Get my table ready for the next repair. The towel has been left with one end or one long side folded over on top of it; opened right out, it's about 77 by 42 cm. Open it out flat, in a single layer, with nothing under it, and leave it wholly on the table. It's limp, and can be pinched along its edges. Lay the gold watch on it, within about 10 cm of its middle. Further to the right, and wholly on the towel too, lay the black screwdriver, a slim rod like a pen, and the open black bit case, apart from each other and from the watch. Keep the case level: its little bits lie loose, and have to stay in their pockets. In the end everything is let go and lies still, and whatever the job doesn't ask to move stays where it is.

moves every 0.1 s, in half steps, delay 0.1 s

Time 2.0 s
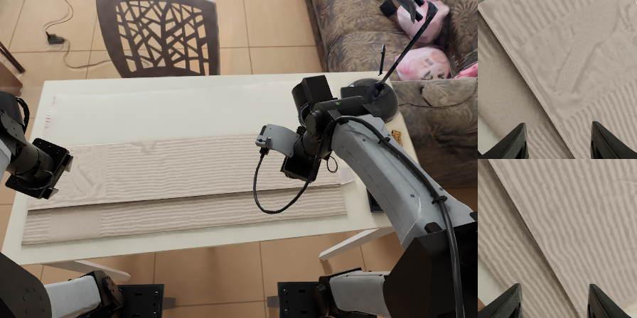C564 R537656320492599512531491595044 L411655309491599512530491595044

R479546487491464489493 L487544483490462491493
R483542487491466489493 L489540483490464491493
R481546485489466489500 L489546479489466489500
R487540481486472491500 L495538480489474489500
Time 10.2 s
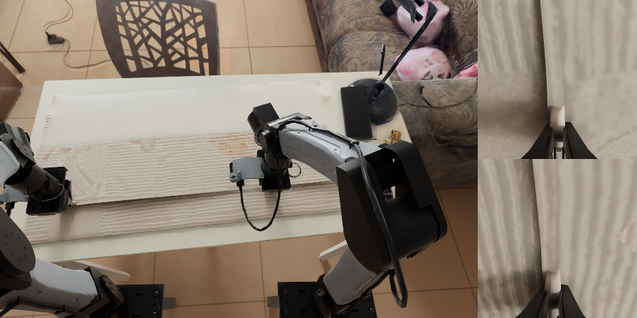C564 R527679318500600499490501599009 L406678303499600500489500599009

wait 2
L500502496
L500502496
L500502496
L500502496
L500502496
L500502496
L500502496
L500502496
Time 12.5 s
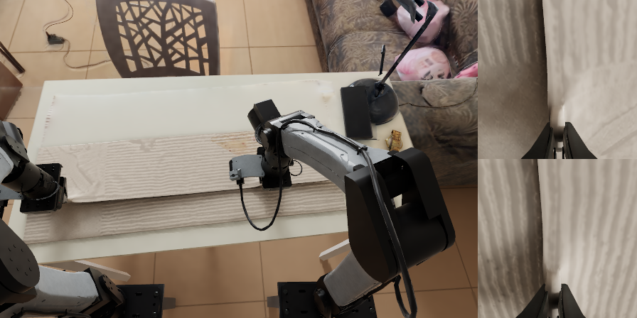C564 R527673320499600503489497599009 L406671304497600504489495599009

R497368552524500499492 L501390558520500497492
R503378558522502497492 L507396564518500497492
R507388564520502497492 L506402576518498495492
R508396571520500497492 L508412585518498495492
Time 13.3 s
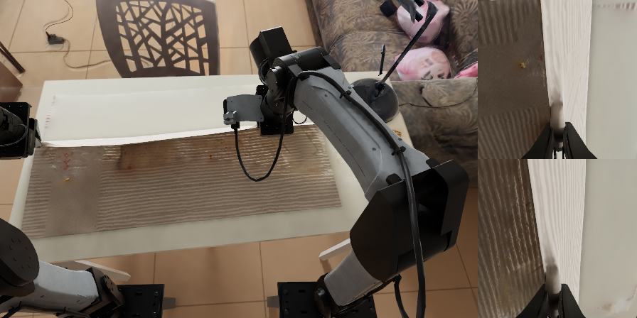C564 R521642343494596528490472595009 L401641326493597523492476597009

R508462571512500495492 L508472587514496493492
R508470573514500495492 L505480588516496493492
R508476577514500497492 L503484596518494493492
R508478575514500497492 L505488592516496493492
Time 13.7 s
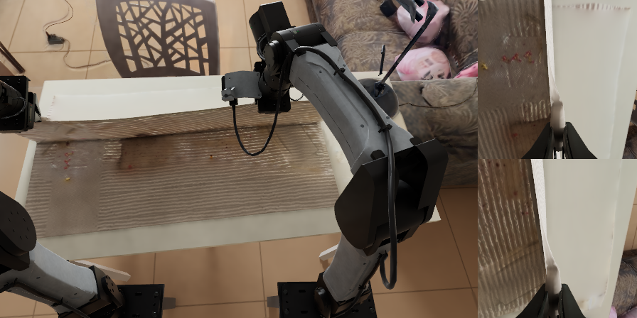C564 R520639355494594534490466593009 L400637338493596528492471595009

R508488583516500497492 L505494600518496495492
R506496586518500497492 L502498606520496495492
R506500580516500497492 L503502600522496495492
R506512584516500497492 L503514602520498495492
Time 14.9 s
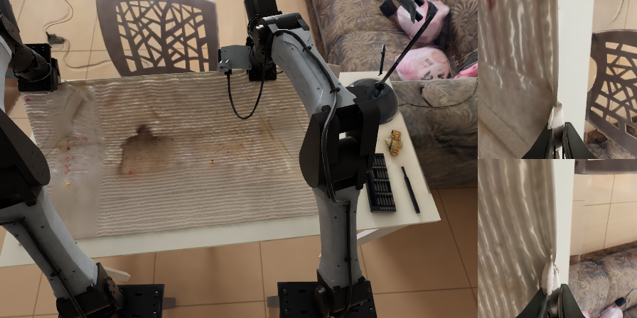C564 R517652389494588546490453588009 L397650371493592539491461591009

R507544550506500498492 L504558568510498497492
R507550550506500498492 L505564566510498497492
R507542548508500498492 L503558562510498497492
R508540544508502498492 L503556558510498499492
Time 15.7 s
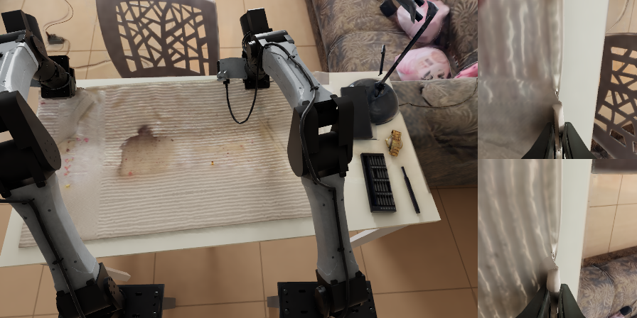C564 R516669396495589545489455588009 L396668381493592539490461591009

R510526531508502500492 L510534533508500496492
R511528529508502498492 L508534530506500496492
R510532531508502498492 L509532528506500496492
R510536531508502498492 L511532527506500496492
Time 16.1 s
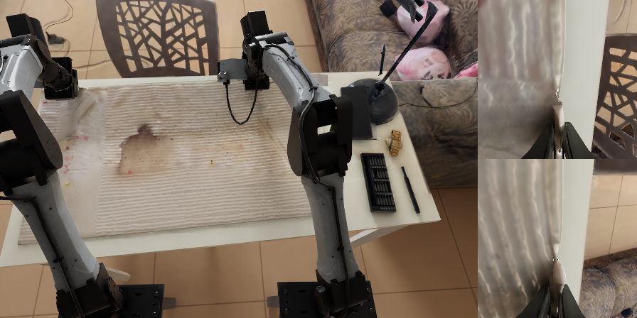C564 R516671397493589545489455588009 L395671383493592540490460591009

R510540531508502498492 L511528527508500496492
R510542531508502498492 L511526527508500496492
R511538529508502496492 L511524525508500496492
R511536527508502496492 L511520525506500496492
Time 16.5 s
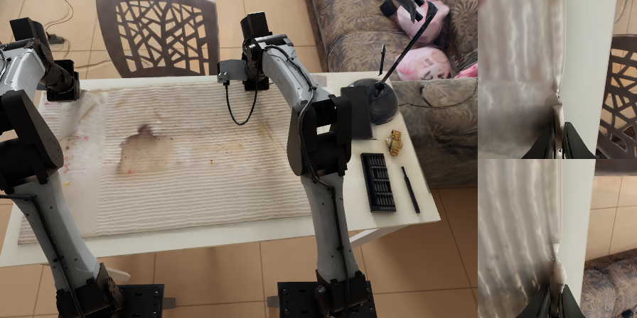C564 R516672397493589545490454588009 L395673383493591540490459591009

R513534527508502496522 L511518523506500496522
R511532527508502496522 L511514523506500496522
R511528523506502496517 L511512523506500496517
R511512515 L513514521506500496500
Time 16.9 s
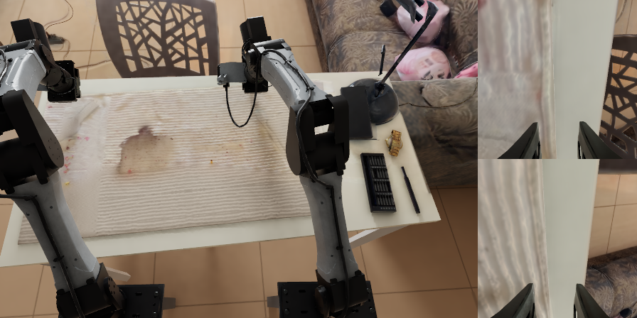C564 R516676399494588547490453588029 L395674384493591540490459591029

R509496511 L513512519504500496500
R508492508 L513506515
R506494502 L507498510
R500496500 L502492508
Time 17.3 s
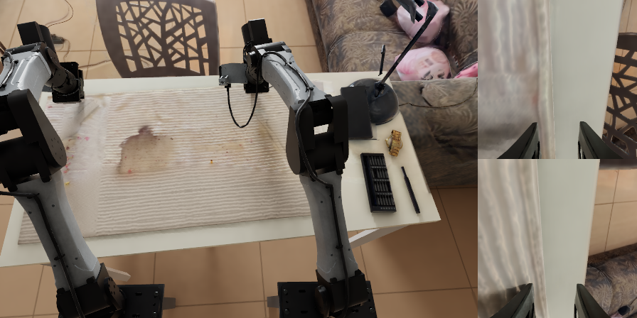C564 R518677401495587548490451587029 L396677385493591541490459590029

R496496500 L498490506
R496496500 L498494502
R496496500
R496496498
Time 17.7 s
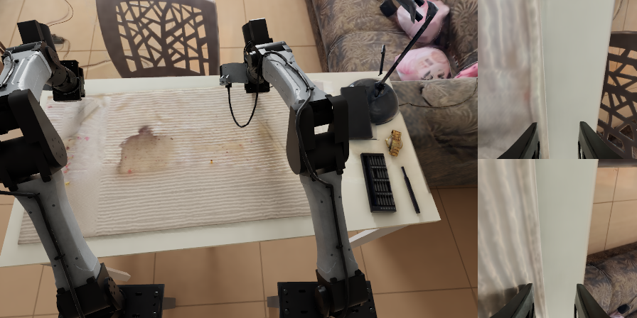C564 R518677401496587549490451587029 L397676386494590542489457590029

hold
hold
hold
hold
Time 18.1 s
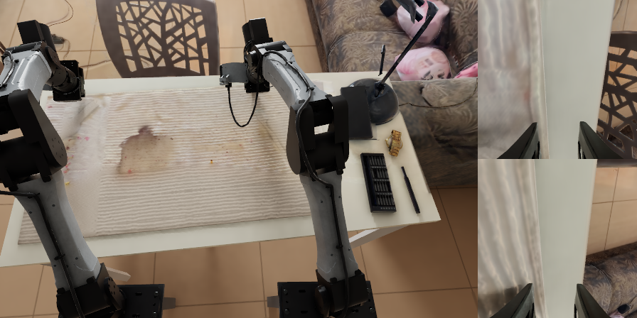C564 R518677401496587549490451587029 L397676386494590542489457590029

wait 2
R500470502 L498472498
R500442502504500502500 L500444498
R510412493508504504500 L502402492
R521398477508506504500 L507372484
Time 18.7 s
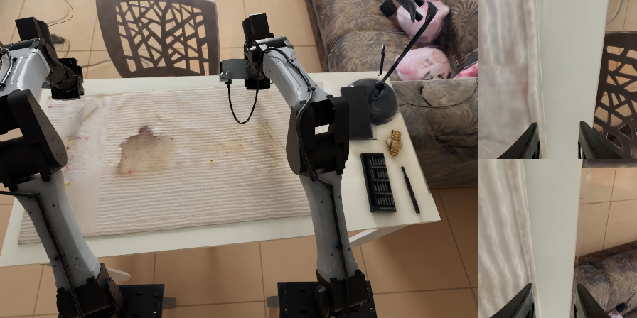C564 R518673402495587549490451586029 L397673387494590542489457590029

R536402460504522508500 L516378465500514506500
R548402458503536512500 L523384447499528514500
R563424453503550516506 L532394432499540520500
R573454444499556516506 L534406426499546524500
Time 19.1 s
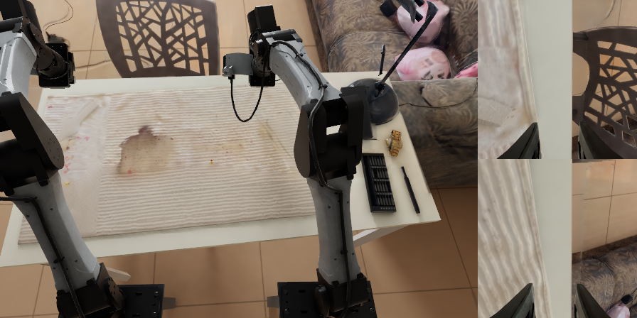C564 R522664396497587549498451587030 L398658383494590543495457590029

R556474457499544512500 L527438445499538520500
R554472463503544512500 L529444447501540520500
R556466461505546514500 L533446444501544522500
R546462464505538512500 L530452454501536518500
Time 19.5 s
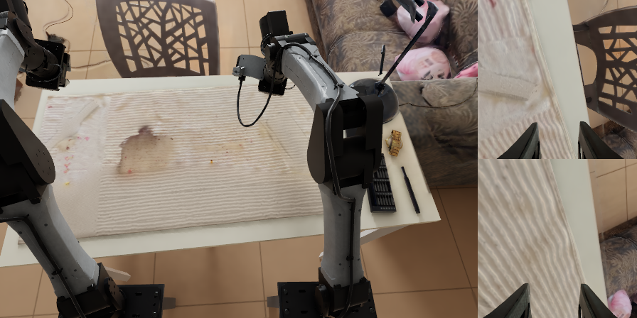C564 R530665388503590544519457588034 L401650374494590542515459590029

R552454467507542512506 L530434456505540522500
R556454463509546514506 L533428452507544524500
R546464464505538510500 L528446453503536520500
R552466459505542512500 L529440449505538520500
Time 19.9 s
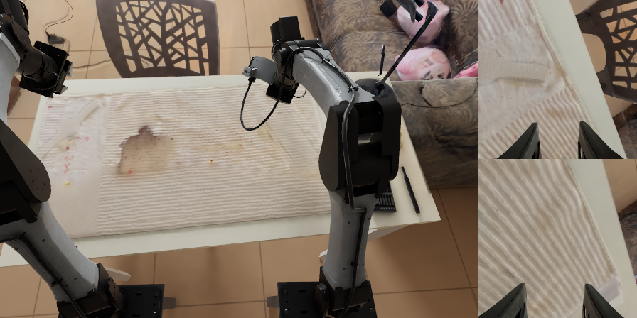C564 R538664381507591541537459584040 L405644367494590544533461586029

R558466457505546512500 L531438444505542522500
R548472458503538510500 L529454451501536518500
R552468457503542510505 L531446448503540520500
R557470451503546512505 L535442444503544524500
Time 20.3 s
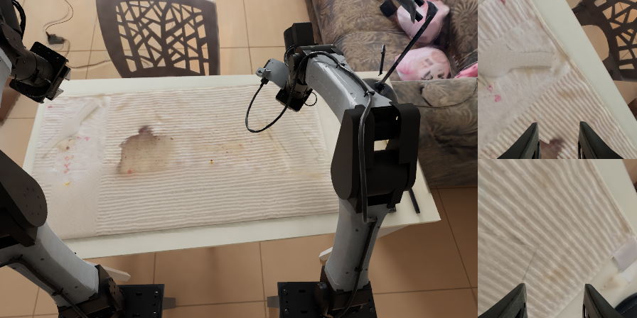C564 R545663375511592538553462576041 L408636360494589546550463579029

R546476454501538510500 L531458448499536518500
R553474451501542510500 L533448444501538520500
R555474449501546510500 L533446438501542522500
R545478452502538508500 L529460445499536518500
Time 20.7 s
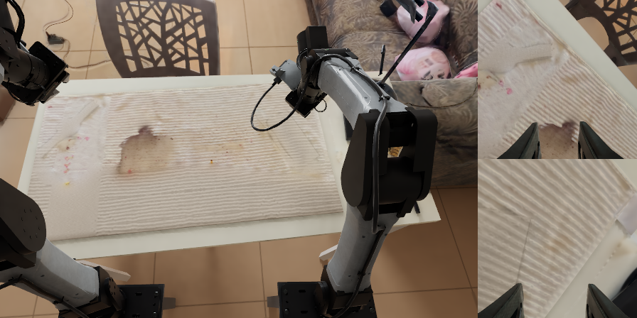C564 R552662369513593535568466565044 L412630353494588547565467569029

R551478451499540510506 L533454440499540520500
R555478449499544510506 L535450438501544522500
R542480454499536510500 L531464446499536518500
R547480452499540510500 L533456440499538520500
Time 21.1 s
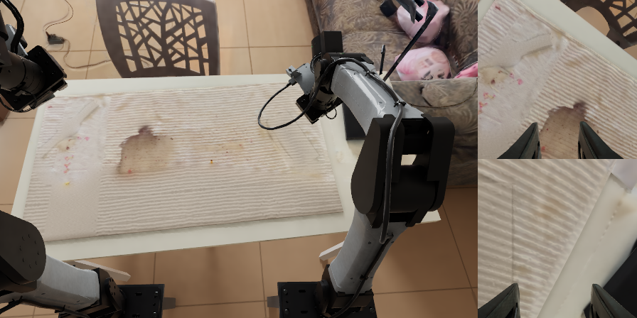C564 R559662363516594530580470551049 L415623345494587549578474557029

R547482450499544512500 L535454436499542520500
R536482458499536510500 L531466446497536518500
R542482454499540512505 L533460438499540518500
R543484452497544514505 L535456434499544520500
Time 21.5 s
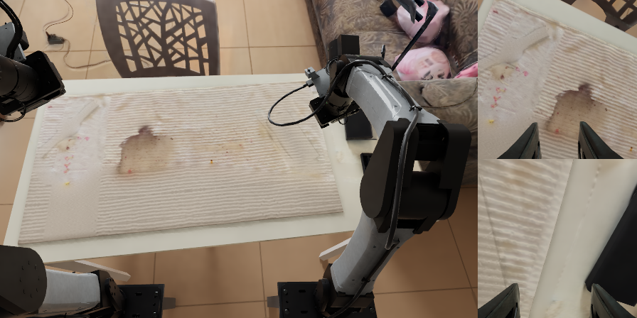C564 R567661359517595525590474536050 L419617338495587549588481543029

R532484460499536512500 L531464446499536518500
R536484458497540512500 L535456440501540518500
R538484458497542514500 L537448436501544520500
R526484463499534512500 L529456447501536518500
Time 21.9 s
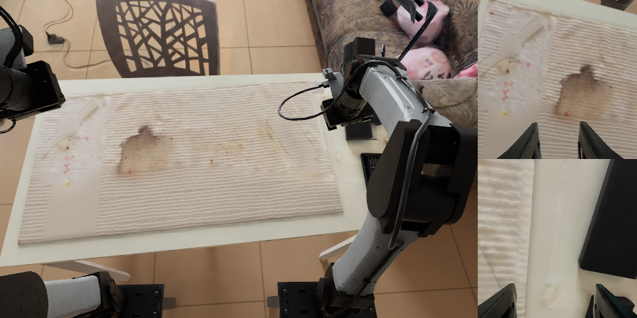C564 R573661354517596520596479519054 L423613330496587549595488528029

R544482462499540512506 L531448444503538518500
R556480461499544514506 L533448438503542520500
R572480462497548516506 L527458449503534516500
R584478466497552516500 L522470465503524510500
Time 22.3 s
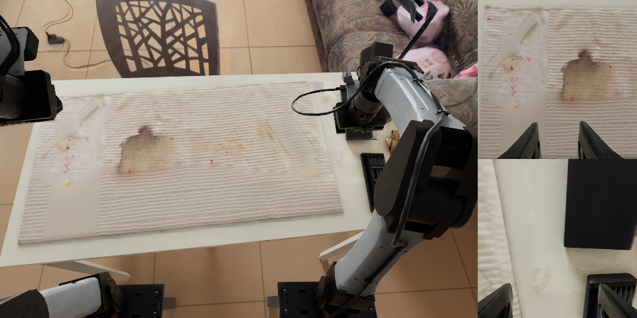C564 R581662349515598513599484501059 L426606323497587549599496512029

R557480479499538512500 L515484481502514506500
R551496487495538514500 L511490491502510504500
R555508489491542516500 L508490494502508502500
R566510501489548517506 L506488494504506502500
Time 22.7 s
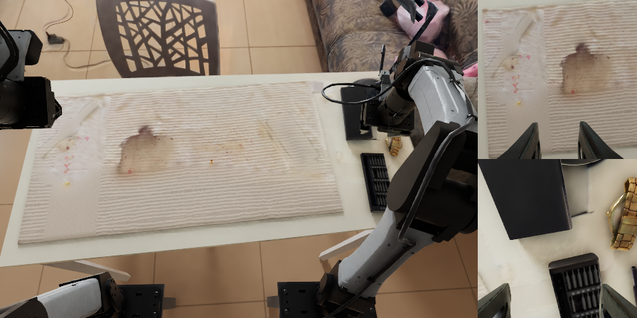C564 R594659348513598511597489479061 L428604320498587549600499506029

R576506502489552517506 L506490496504504502500
R548504494491538514500 L506492496
R532504492491534516500 L504492496
R525502487489532515500 L500494498
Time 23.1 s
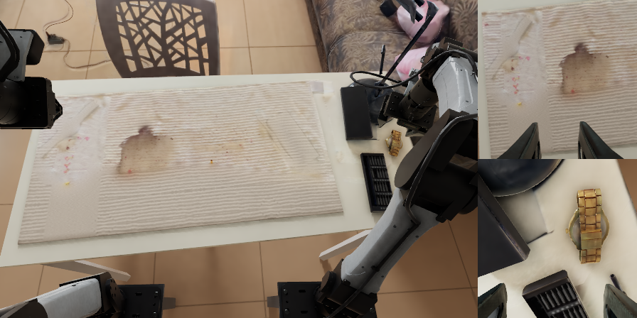C564 R607660350510599506590494458067 L428604320498587550600500504029

R528500497491532514500
R522504493491526512500
R519506483489524511505
R513504485491520512505
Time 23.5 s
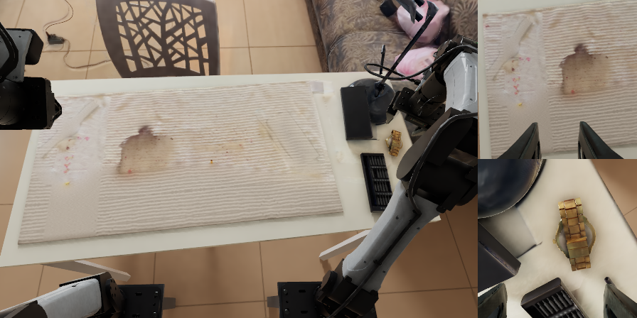C564 R612660352507600504585496447068 L429603320498586550600500503029

R511504489493518512500
R509504488493516510500
R509504488493516510500
R509504490493516510500
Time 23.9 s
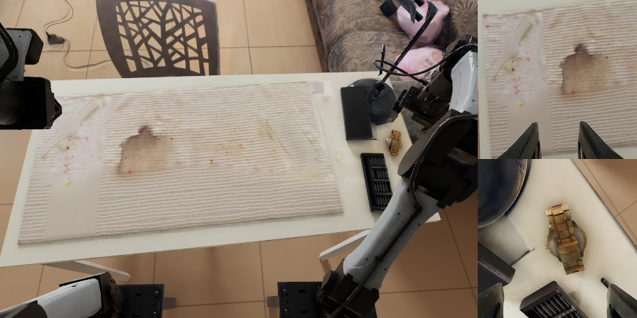C564 R615660353504600502581498441071 L429603320498586550600500503029

R511504491493516510500
R505504488494512508500
R499504484492510508500
R493504484494506506500
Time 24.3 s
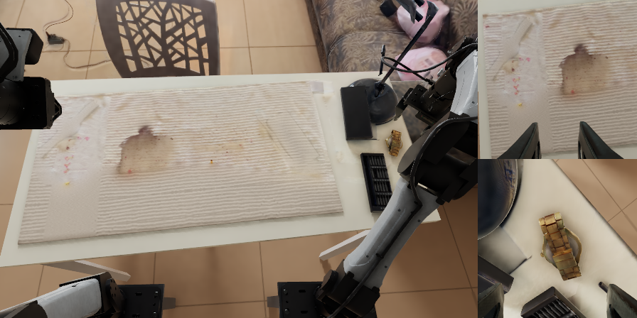C564 R618660354502600502577499437071 L429603320498586551600500503029

R493502486494504506500
R493504488496504504500
R493504488496504504500
R495504490496504504500
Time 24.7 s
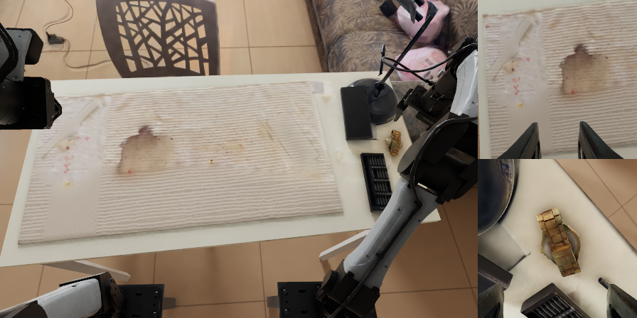C564 R617660353502600500577499436071 L429603320498586551600500503029

R496502492
R498500494
hold
hold
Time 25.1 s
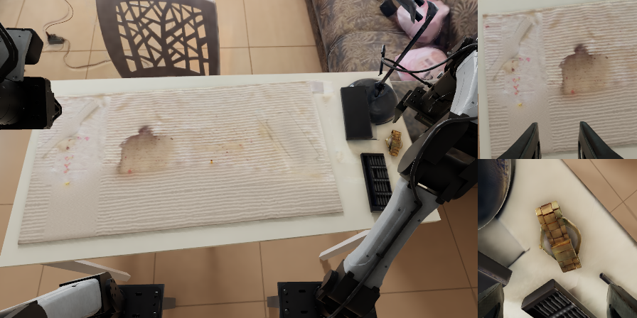C564 R616661352500600499576499435071 L429603320498586551600500503029

hold
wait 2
R504520502502496500500
R506542500
R508564500502494498500
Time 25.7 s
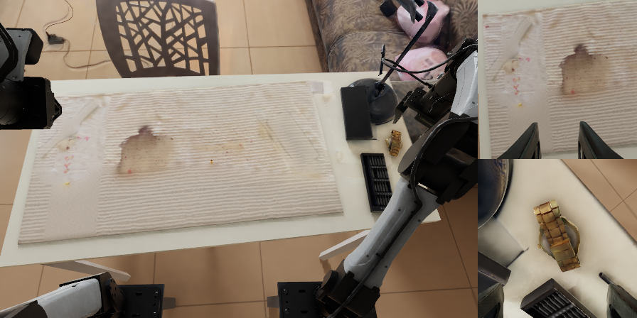C564 R616662351499600498576499435071 L429603320498586551600500503029

R510560507504492496500
R515544519510490493500
R517526523513490491500
R513524519510492493500
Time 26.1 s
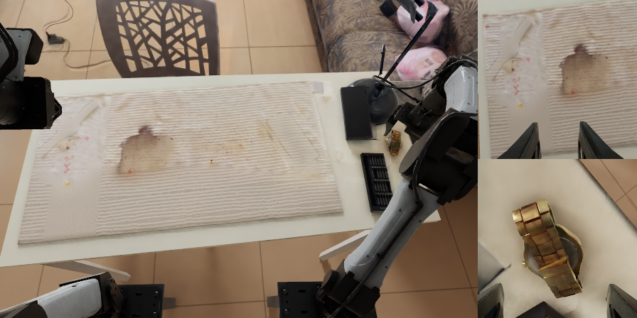C564 R616674349497600494577499436071 L429603320498586551600500503029

R511522515508494492500
R509518513508496494500
R507516510506496494500
R508514508506496494500
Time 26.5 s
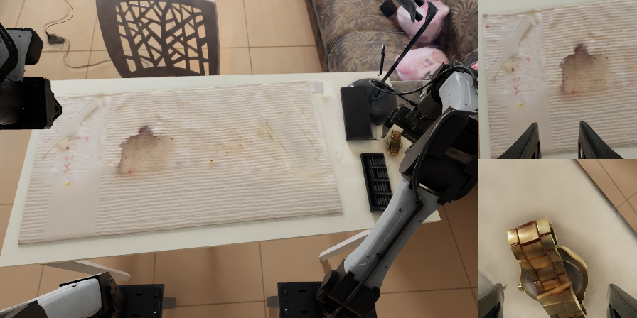C564 R617678350498600496577499436071 L429603320498586551600500503029

R508508508506496496500
R506510506504496496500
R506510508504496496500
R506510506504496496500
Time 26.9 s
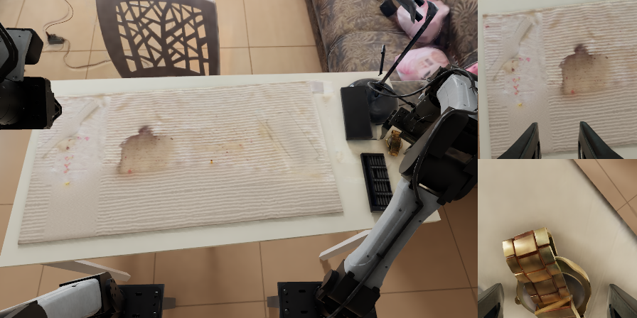C564 R617680351499600498577499436071 L429603320498586551600500503029

R504508504
R502506502
R502506502
R502506502
R502506502
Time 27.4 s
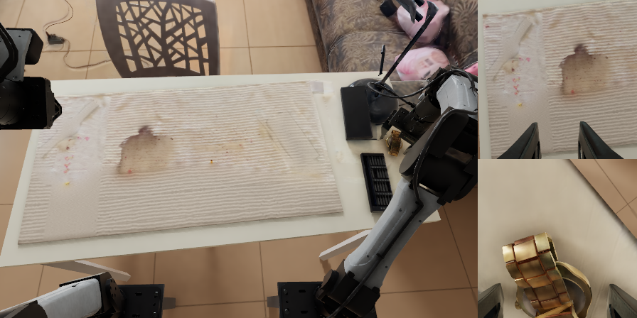C564 R617680351499600498577499436071 L429603320498586551600500503029

R502506502
R502506502
R502506502
R502506502500496498460
R502506502500496498460
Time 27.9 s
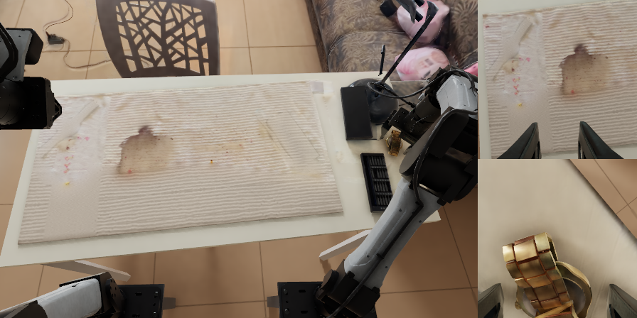C564 R617680351500600498577499436062 L429603320498586551600500503029

R502506502502496498460
R502506502500496498460
R500506500500496498460
R502506502500496498460
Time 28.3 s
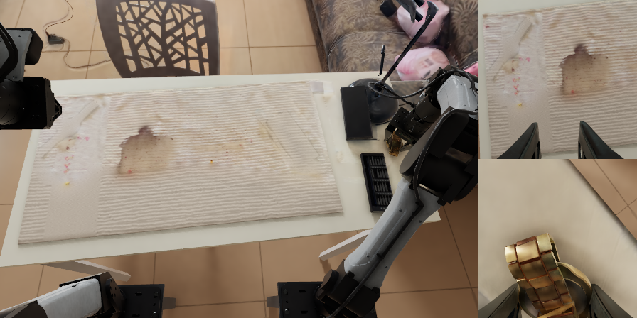C564 R617680351499600499577500437047 L429603320498586551600500503029

R500506502
R500506502
R502506500
R502506502
R500506502
R502506502
R500506500
R502506502
R502476500502498498490
R502446502504498496490
R500398502506498494490
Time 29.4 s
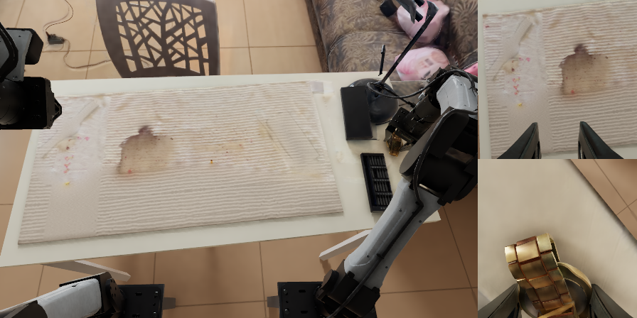C564 R617680351499600499578500437047 L429603320498586551600500503029

R500352502508500494490
R502358506510500493490
R474374499510498493490
R441400485506496496490
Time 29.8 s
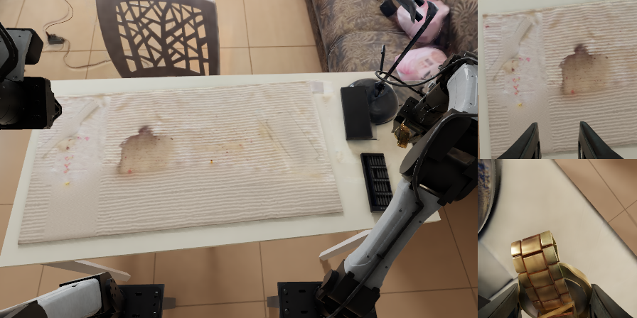C564 R618669353501600502578500438047 L429603320498586551600500503029

R423412480502494498490
R408426491504492496490
R404440497508494496490
R404452493508496496490
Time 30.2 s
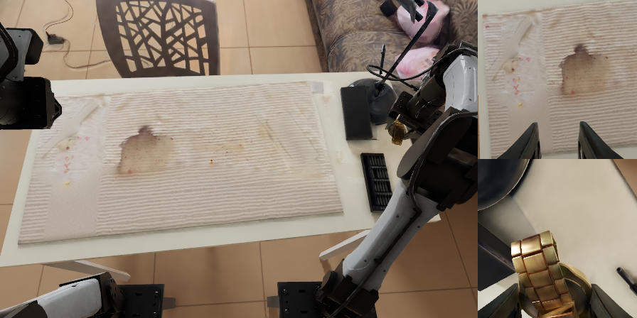C564 R607662350500600500581500442047 L429603320498586551600500503029

R436456501510500495490
R439456509514500495490
R433458509514500495490
R420458504512498495490
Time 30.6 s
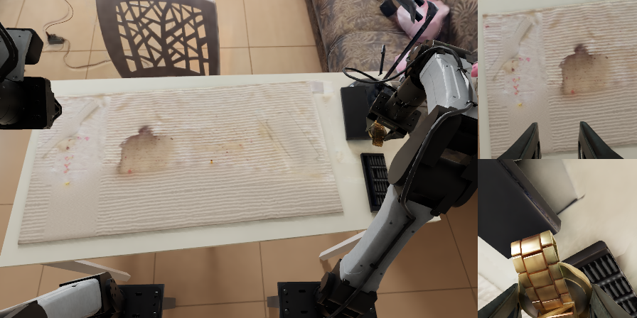C564 R595662348499600498583499445047 L429603320498586551600500503029

R430456506512498495490
R429456508514498495490
R430458506514500497490
R420462502512498497490
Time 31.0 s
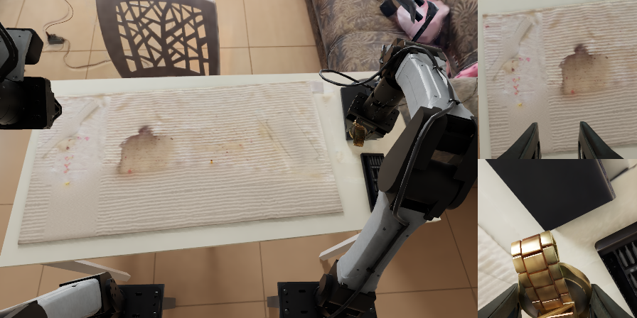C564 R582662348500600498586499448047 L429603320498586551600500503029

R436460505512500497490
R432460504512498499490
R428460502514500499490
R418462500512500499490
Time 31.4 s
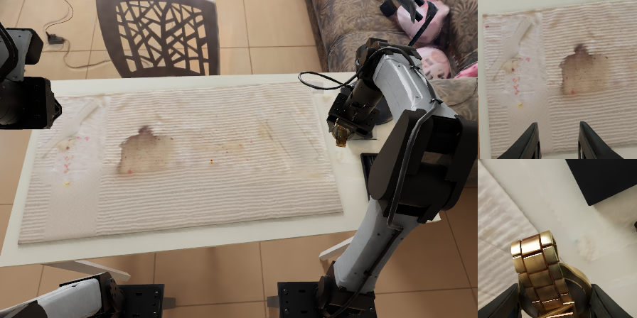C564 R571662347500600499588499452047 L429603320498586551600500503029

R430462500512500499490
R428462504512500499490
R428464502512500501490
R418464498512500501490
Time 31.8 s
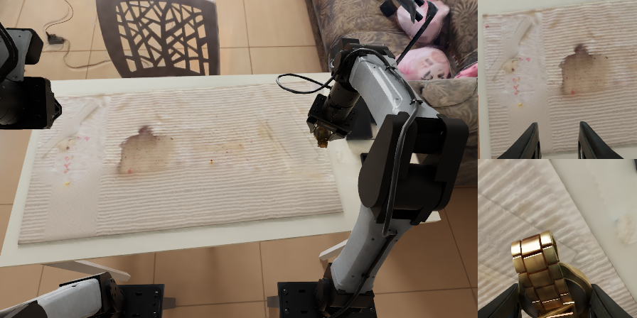C564 R558662346500600499589499455047 L429603320498586551600500503029

R432462498512500501490
R428462500512500501490
R426462500512500501490
R416464500512500501490
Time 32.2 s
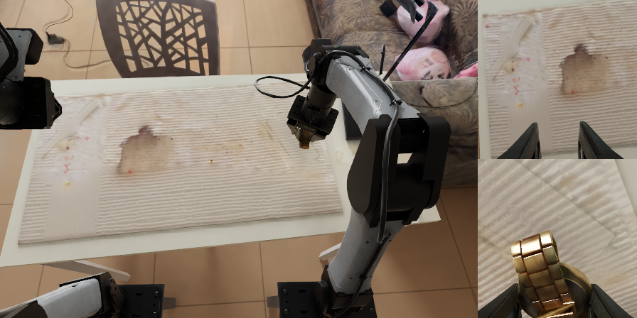C564 R547662345500600499591499458047 L429603320498586551600500503029

R430464500512500501490
R428464502512500503490
R428464504512500503490
R416466506512500503490
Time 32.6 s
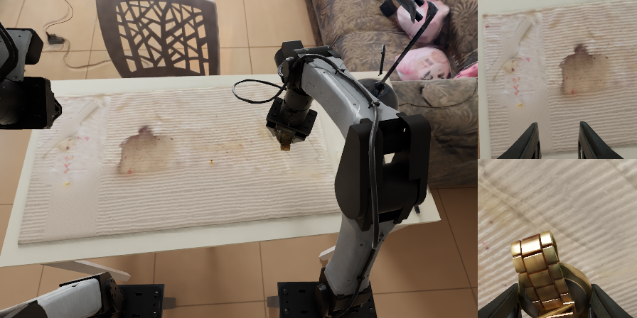C564 R535662343500600499592499461047 L429603320498586551600500503029

R427466508512500503490
R423470510510500503490
R423478508506500502490
R414482506506500502490
